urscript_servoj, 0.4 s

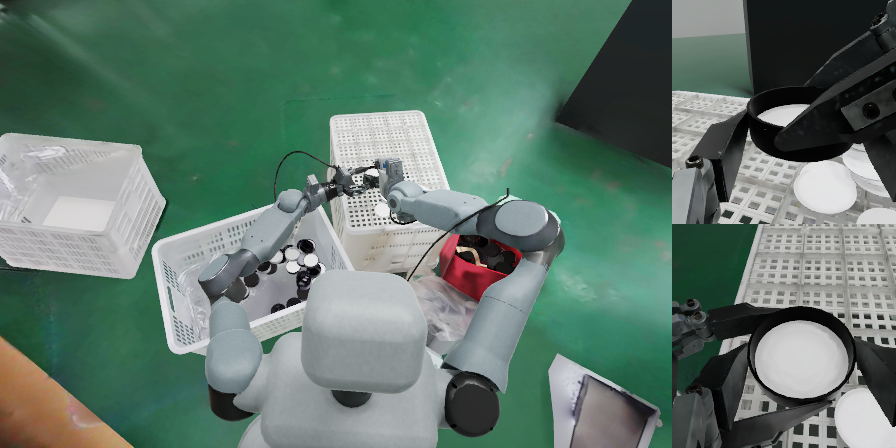R joints -131 -66 76 85 132 0 23, 737 -53 481, 77 25 -59, 31 -95 1, 63. L joints 8 -69 28 -50 -53 -10 38, 737 -51 474, 50 -87 1, -87 -50 0, 63. Camera -137 33 1496, 54 2 -84, 8 -100 2
servoj([-2.2888, -1.1587, 1.3197, 1.4852, 2.3024, -0.0015, 0.4061]) # right
rq_move(97) # right
servoj([0.1449, -1.1970, 0.4843, -0.8726, -0.9326, -0.1721, 0.6703]) # left
rq_move(97) # left

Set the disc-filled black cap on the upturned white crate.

servoj([-2.2886, -1.1581, 1.3192, 1.4894, 2.3030, 0.0019, 0.4105]) # right
rq_move(123) # right
servoj([0.1449, -1.1970, 0.4843, -0.8729, -0.9327, -0.1721, 0.6715]) # left
rq_move(58) # left
